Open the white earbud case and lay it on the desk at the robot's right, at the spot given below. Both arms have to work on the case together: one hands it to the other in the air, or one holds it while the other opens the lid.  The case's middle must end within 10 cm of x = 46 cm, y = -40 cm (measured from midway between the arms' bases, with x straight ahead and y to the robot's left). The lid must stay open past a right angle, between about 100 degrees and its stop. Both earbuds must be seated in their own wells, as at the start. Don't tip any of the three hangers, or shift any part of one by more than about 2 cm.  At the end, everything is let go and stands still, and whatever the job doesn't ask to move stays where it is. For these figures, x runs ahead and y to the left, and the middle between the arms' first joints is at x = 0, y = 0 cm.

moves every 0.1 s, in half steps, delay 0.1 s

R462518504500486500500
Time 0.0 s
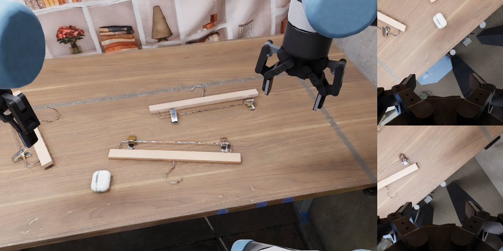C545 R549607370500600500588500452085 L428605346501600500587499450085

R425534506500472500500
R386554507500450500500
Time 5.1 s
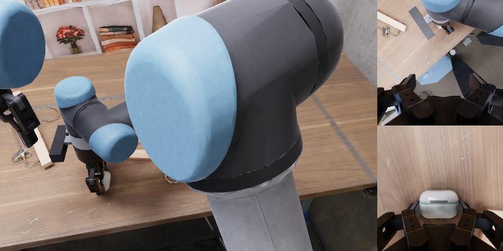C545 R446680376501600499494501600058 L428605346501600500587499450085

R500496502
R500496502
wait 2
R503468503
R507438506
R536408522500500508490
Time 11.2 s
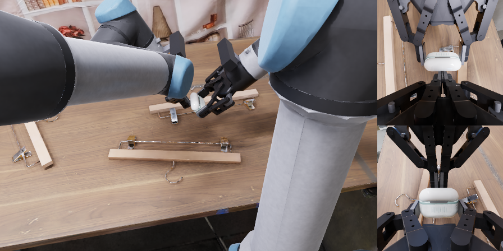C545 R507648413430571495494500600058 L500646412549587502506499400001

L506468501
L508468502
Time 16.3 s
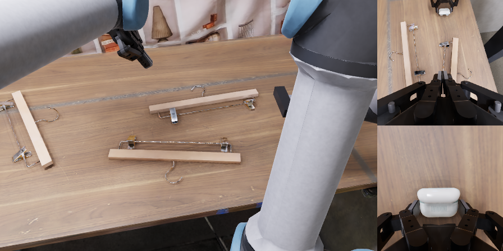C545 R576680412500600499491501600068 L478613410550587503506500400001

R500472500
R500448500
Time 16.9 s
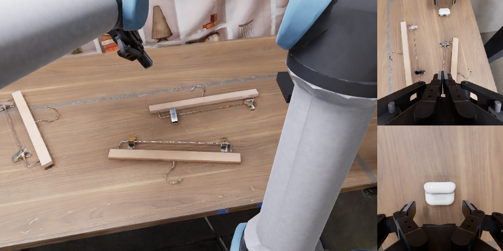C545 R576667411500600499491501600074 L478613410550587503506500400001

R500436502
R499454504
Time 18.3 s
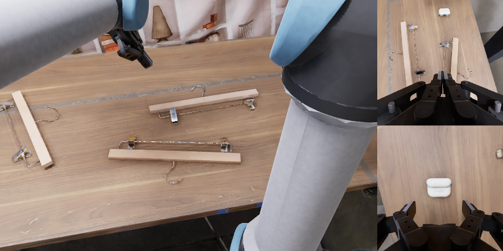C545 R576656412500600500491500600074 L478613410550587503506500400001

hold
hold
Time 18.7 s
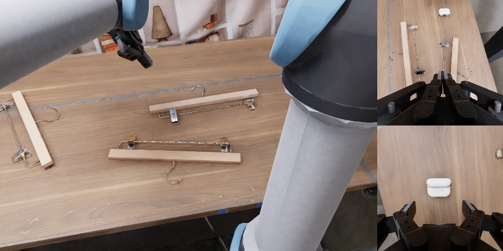C545 R576655412500600500491500600074 L478613410550587503506500400001

hold
hold
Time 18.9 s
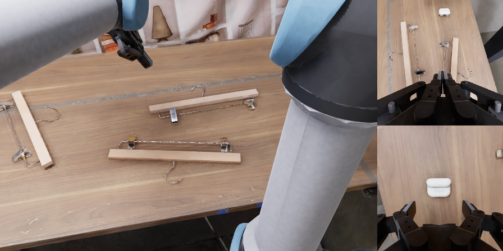C545 R576655412500600500491500600074 L478613410550587503506500400001

hold
hold
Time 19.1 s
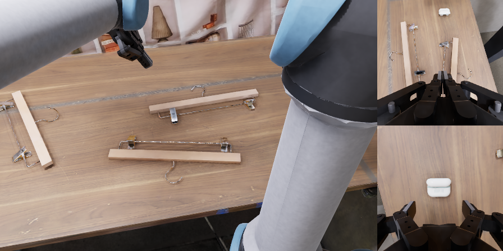C545 R576655412500600500491500600074 L478613410550587503506500400001

done
